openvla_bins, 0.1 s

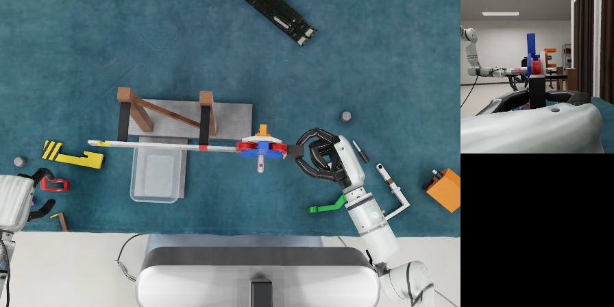R 131 -1 878, -97 -12 -23, 6 -97 22, 19, tips 2 105 107, -9 122 136, -14 82 80, -29 82 69, -48 84 66. L -378 77 958, 51 -11 85, 3 -99 -14, 41, tips -4 93 117, 13 126 139, 14 82 75, 29 81 63, 47 85 58. Camera 1135, 0 -19 -98

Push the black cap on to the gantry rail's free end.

136 129 129 129 128 129 99 128 128 128 128 128 128 128 128 128 128 128 128 128 128 128 130 120 144 120 115 132 158 128 128 128 128 128 128 128 128 128 128 128 128 128 128 128
